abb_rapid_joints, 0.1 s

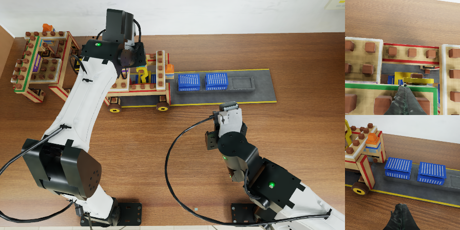R joints 48 54 38 -13 32 17, 271 -79 233, 89 19 -42, 21 -98 1, 0. L joints -12 107 100 -47 -4 -15, 483 169 224, 60 -4 -80, 6 -99 9, 0. Camera 60 36 785, 36 1 -93, 0 -100 -1
T_ROB_R: MoveAbsJ [47.9,53.8,37.8,-13.1,32.4,16.6], vmax, fine, tool0;
T_ROB_R: g_MoveTo 0.0;
T_ROB_L: MoveAbsJ [-11.5,106.7,100.2,-47.1,-4.4,-14.6], vmax, fine, tool0;
T_ROB_L: g_MoveTo 0.0;

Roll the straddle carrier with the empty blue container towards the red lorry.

T_ROB_L: MoveAbsJ [-11.8,107.3,99.3,-47.2,-4.2,-13.7], vmax, fine, tool0;
